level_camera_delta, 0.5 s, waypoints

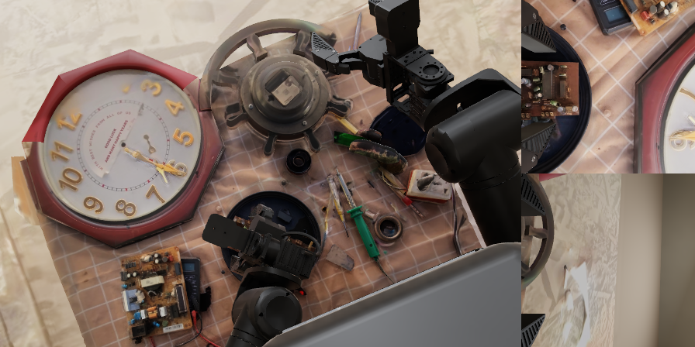R 133 729 413, -42 54 73, 86 -2 52, 108. L -30 967 48, -23 97 9, 38 0 92, 84. Camera 992, 0 98 19, 100 0 0

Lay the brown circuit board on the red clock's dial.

L501507502500499499474
